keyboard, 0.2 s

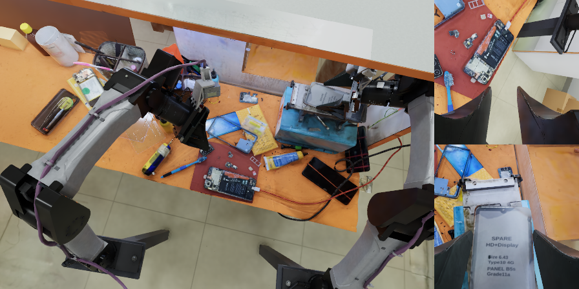R 290 572 313, -83 43 36, 36 -10 93, 71. L -34 584 182, 77 60 -23, 30 -65 -70, 29. Camera 774, 0 96 29, 100 0 0

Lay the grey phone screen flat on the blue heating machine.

R> f1 x12
